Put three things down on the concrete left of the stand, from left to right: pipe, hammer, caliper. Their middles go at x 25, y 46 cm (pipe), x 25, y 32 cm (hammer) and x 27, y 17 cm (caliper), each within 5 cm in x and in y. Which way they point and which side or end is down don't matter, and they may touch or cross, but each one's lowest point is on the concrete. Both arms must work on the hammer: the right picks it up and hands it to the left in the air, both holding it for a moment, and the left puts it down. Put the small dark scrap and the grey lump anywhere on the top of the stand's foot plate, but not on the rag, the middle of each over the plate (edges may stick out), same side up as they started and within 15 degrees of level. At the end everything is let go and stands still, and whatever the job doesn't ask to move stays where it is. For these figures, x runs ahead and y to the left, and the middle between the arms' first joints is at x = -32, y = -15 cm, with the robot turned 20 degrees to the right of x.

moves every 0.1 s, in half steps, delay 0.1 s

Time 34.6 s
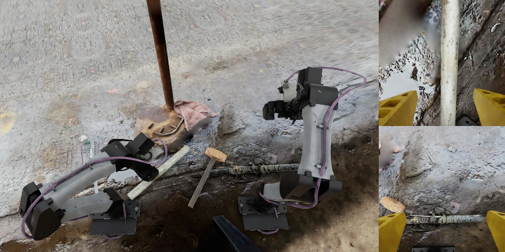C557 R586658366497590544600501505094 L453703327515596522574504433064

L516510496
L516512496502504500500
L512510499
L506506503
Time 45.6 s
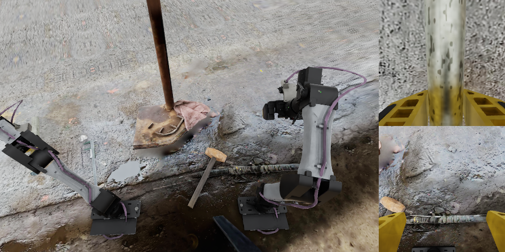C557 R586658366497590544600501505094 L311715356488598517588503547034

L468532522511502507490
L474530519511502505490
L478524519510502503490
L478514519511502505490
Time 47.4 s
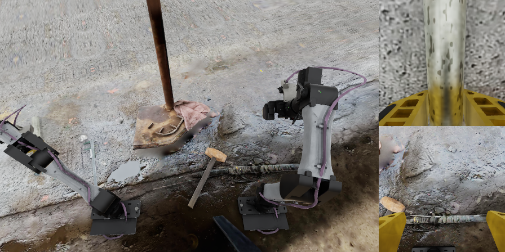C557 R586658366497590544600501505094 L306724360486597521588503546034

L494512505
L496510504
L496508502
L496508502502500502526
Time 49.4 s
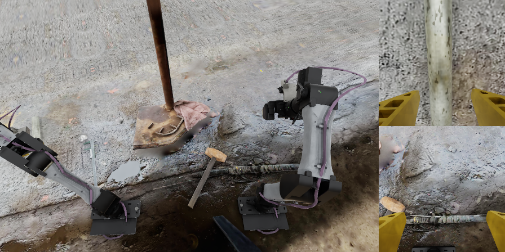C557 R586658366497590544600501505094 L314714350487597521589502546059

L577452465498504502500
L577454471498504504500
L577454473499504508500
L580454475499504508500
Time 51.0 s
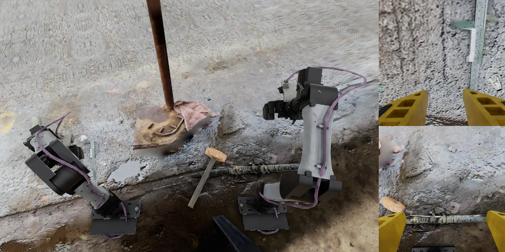C557 R586658366497590544600501505094 L369711339494599513594501535039

L547486485496492504500
L539486486496492504500
L535486486496494504500
L530486484496494504500
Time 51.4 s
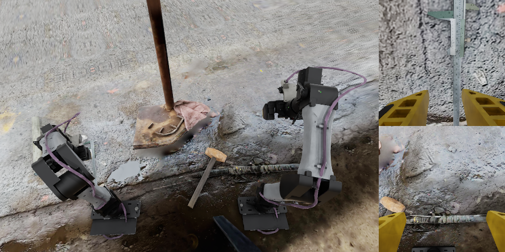C557 R586658366497590544600501505094 L376712339494599511594501535037

L522486483496494504500
L520486484496494504500
L520486484496494504500
L522486483496494504500
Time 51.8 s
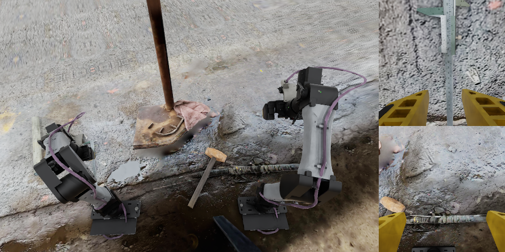C557 R586658366497590544600501505094 L380712339494599511594501535037

L524486483496494504500
L520486484496496504500
L516486482496496504500
L510486481496494502500
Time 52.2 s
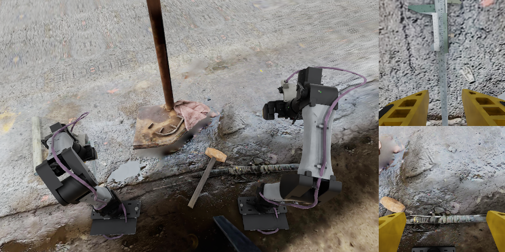C557 R586658366497590544600501505094 L382712339494599511594502534037

L508486481496494502500
L506486481496494504500
L506486483496496504500
L506486483496496504500
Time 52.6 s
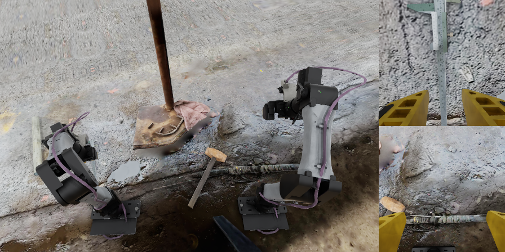C557 R586658366497590544600501505094 L383712339494599511594502535037

L504488485
L505494487
L503500492
L502502496
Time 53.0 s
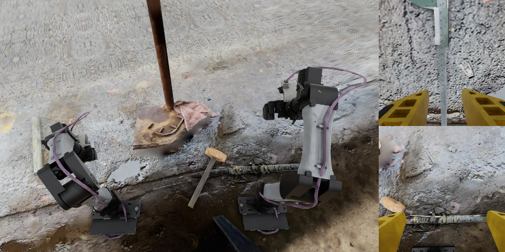C557 R586658366497590544600501505094 L383710337492599510593504537037

hold
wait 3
L498506504
L498514504
L497532508
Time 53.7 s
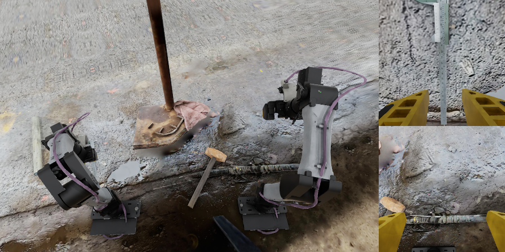C557 R586658366497590544600501505094 L384710336492599509593504537037

L495548511
L492556515
L490554517
L486544520
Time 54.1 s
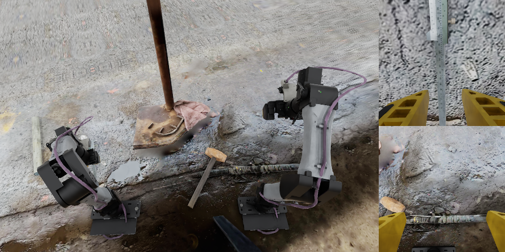C557 R586658366497590544600501505094 L385717336494600507593503536037

L486534520506500503500
L488526517
L490522515
L491522513
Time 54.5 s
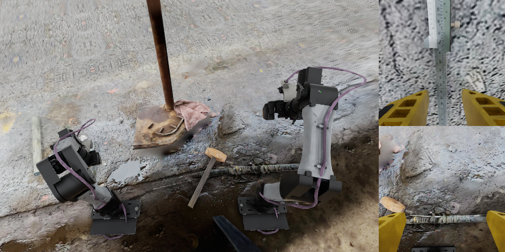C557 R586658366497590544600501505094 L384722337493599508593504536037

L493524511
L495526509
L495526509
L495518509
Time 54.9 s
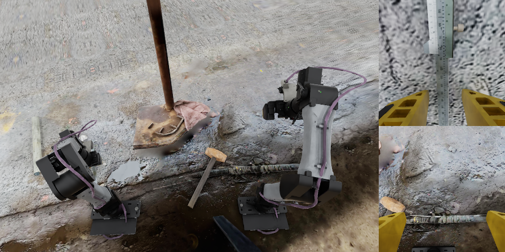C557 R586658366497590544600501505094 L383725338492599509593504536037

L495512509
L495510509
L495510509
L495510509
L495510509
L495510509
L495510509
L495510509
L495510509500502500463
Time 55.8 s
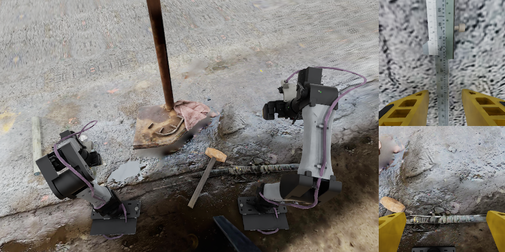C557 R586658366497590544600501505094 L383726338492599509593504536037

L495510509500502500463
L499510506500502498484
L499506506500502498488
L499506506500500498488
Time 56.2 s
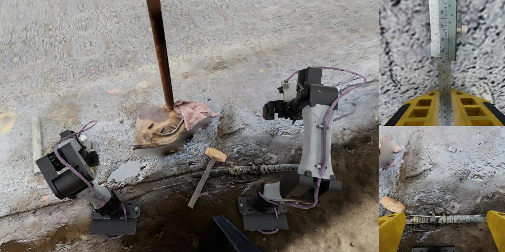C557 R586658366497590544600501505094 L383726338491599509593505536013

L498506504500500498488
L498506504
L498506504
L498506504
L498506504
L498506504
L498506504
L498506504
L498506504
L498500504
L498496504
L500480502
L500464500
L498442504
L497426508
L489420527506500503490
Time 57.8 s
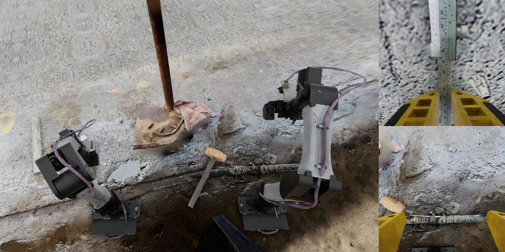C557 R586658366497590544600501505094 L383723337494600506593504536013

L487422542507498505490
L483440560506496503490
L482458573504494502490
L477476581502494500490
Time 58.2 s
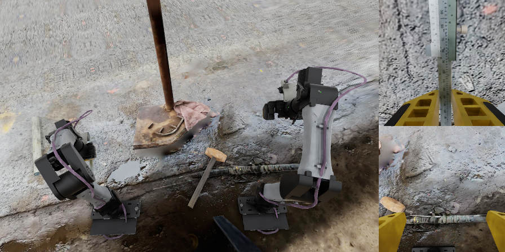C557 R586658366497590544600501505094 L382713344493599508593504536013

L476482587502492502490
L472480592504492504490
L471478596507490505490
L469478596506490503490
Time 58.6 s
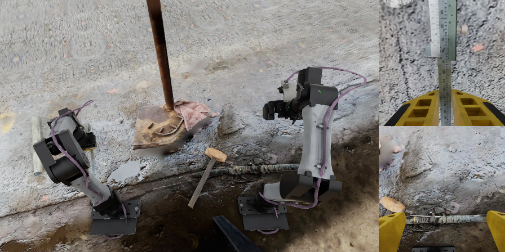C557 R586658366497590544600501505094 L379713357494600506593503537013

L471480596504490504490
L471482594504490504490
L472482592504490504490
L474482588504492504490
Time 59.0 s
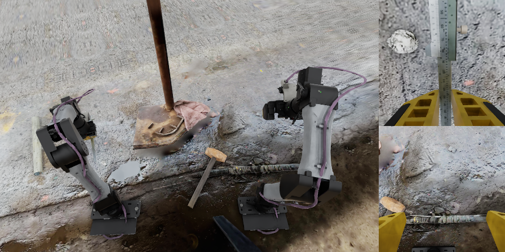C557 R586658366497590544600501505094 L376713372493600507591503541013

L474482586502492504490
L475486579502492504490
L476492573502492504490
L479502559500494502490
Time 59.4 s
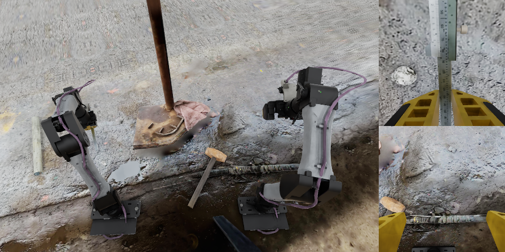C557 R586658366497590544600501505094 L372713385492599508590504543013

L478510551
L477518543
L478524539
L478524537
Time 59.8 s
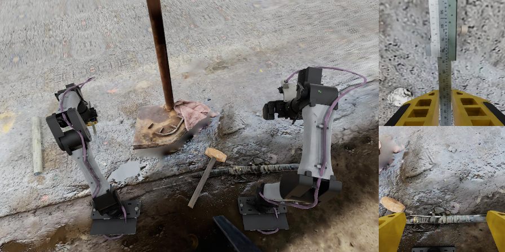C557 R586658366497590544600501505094 L370717393493600506589503545013

L478520537505498506490
L480512537507498505490
L480506537509498507490
L480500537509500507490
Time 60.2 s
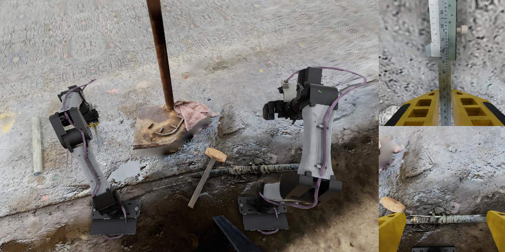C557 R586658366497590544600501505094 L368723395494600504589504545013

L480500535509500507490
L482502532509500505490
L483506528507500505490
L485508528506500503490
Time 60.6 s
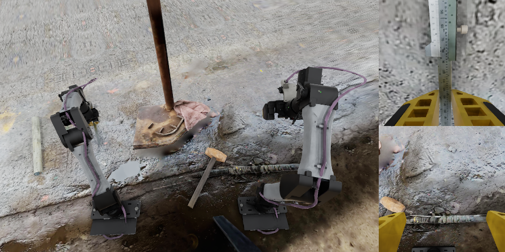C557 R586658366497590544600501505094 L367724398493600505589504545013

L485510526504500504490
L488508521
L490506515
L493504511
